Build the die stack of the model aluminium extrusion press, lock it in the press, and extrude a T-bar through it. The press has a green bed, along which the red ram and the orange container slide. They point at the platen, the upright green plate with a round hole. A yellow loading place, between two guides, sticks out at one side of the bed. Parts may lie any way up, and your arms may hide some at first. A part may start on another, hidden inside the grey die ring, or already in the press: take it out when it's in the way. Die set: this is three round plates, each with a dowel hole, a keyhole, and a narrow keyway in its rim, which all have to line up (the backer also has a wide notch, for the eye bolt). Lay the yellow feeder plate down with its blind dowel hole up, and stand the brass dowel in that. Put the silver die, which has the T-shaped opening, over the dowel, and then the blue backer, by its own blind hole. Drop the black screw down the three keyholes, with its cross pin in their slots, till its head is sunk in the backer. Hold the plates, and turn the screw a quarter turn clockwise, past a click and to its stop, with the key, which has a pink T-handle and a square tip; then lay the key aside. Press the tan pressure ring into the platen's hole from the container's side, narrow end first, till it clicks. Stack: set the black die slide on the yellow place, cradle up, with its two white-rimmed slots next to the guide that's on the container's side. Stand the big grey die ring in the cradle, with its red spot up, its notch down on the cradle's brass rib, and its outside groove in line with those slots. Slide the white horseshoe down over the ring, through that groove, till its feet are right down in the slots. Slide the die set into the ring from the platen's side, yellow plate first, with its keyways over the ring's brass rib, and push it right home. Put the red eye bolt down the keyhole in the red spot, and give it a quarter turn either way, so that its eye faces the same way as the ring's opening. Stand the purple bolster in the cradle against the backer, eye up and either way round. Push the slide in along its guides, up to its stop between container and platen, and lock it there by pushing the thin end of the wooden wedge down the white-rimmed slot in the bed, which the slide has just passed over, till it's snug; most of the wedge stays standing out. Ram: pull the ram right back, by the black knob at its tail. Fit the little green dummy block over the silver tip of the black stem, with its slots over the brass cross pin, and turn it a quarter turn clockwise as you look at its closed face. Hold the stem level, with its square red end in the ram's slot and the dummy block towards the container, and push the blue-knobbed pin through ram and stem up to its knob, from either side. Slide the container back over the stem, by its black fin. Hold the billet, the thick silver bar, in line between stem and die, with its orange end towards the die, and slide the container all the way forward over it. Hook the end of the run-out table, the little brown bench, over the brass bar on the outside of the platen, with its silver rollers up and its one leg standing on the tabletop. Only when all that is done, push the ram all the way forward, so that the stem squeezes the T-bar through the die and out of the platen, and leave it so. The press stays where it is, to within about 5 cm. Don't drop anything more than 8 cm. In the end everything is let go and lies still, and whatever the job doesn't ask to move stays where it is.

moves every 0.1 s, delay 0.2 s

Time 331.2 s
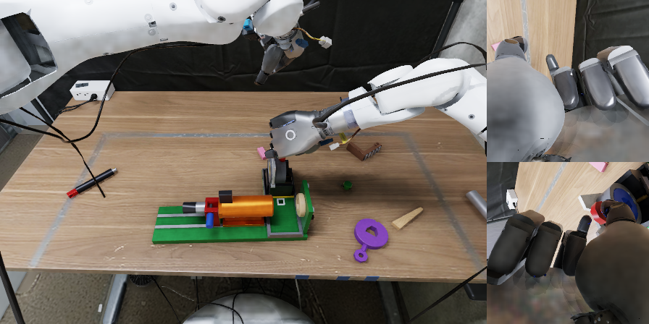C548 R522622370496575566600507498022e605566282 L510585395442576530547502588032e432531317

R512485489500510502500
R519498487499519502510e522501468
R523508486498526503510e523503459
R528518481497532503512
R528522476496535504509
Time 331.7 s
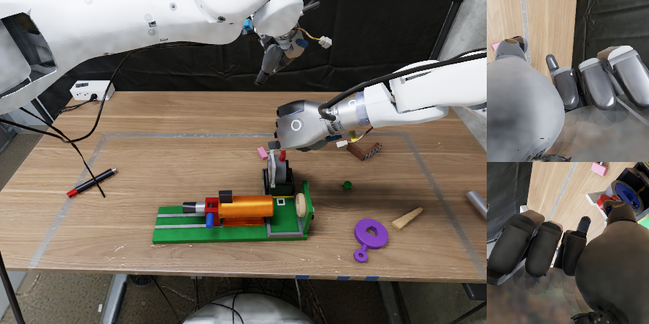C548 R526613366506575565597512478028e611565273 L510585395442576530547502588032e432531317

R527526470495534503512
R526527468495533503509
R527528465495531503512
R529529463494529503509
R531532461493522502514
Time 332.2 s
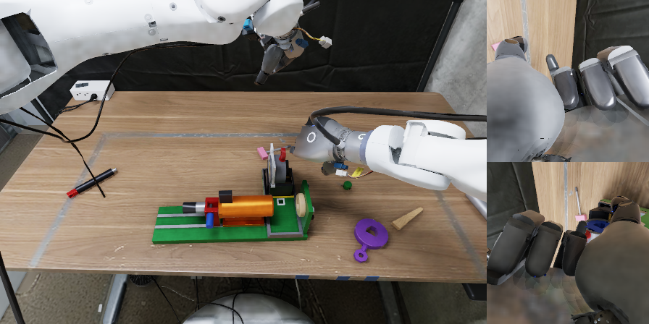C548 R542620358538579549565515425047e618569252 L510585395442576530547502588032e432531317

R532533460492514502511
R538535460492500500516
R541536460492489499512
R545537461492480497517e516452467
R541539459492472496513e505478465
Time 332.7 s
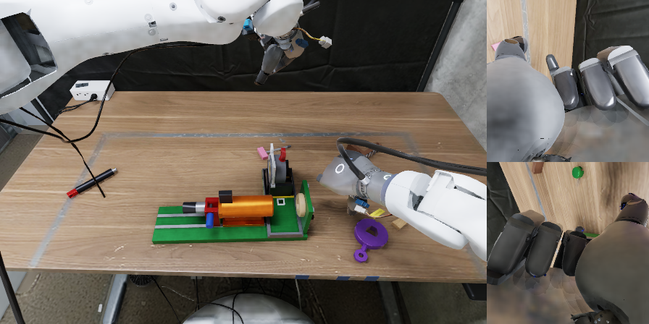C548 R557633342543584532546509412069e622565237 L510585395442576530547502588032e432531317

R536538460492474498512
R531533467493478499507
R516519482497488499500e499503495
R508508494498498499500e499507496
hold
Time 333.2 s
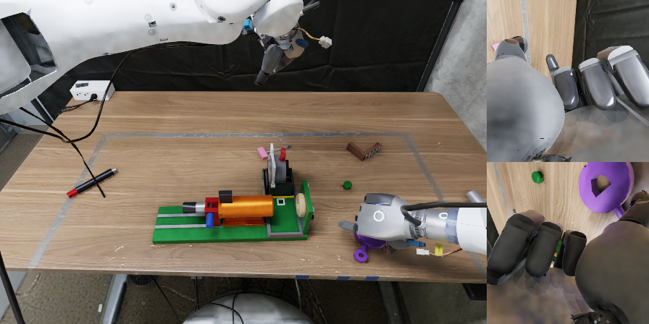C548 R571647326530586540579501439089e626552228 L510585395442576530547502588032e432531317

hold
hold
R501502499
hold
hold
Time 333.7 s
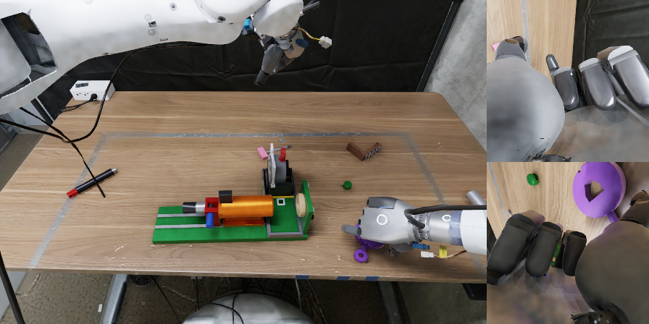C548 R572648326530587540580500439089e625553227 L510585395442576530547502588032e432531317

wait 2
R505505506
R508510511
R510510512e497514505
R508507511e495521500
R504504512
